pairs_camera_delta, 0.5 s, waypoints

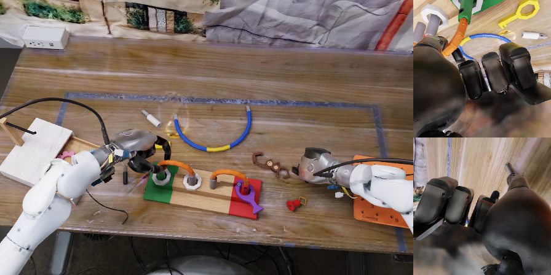R 305 96 1169, 23 7 97, 88 40 -24, 26, tips 0 -143 243, -1 -179 243, 9 -146 145, 33 -145 138, 48 -147 128. L -105 69 1079, 49 53 69, 19 -84 50, 10, tips -33 158 228, -33 176 227, -13 155 133, 7 158 128, 24 168 121. Camera 1105, 0 -52 -86

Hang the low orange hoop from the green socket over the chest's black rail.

R: position x=+0 y=+0 z=+0 rotation rx=+0.1 ry=+0.1 rz=+0.0 grip=+3 thumb thumb_x=+0 thumb_y=-1 thumb_z=+0 | L: position x=+0 y=-14 z=-23 rotation rx=+0.1 ry=+0.0 rz=+0.0 grip=-10 thumb thumb_x=+0 thumb_y=+0 thumb_z=+0 index index_x=+0 index_y=+0 index_z=+0
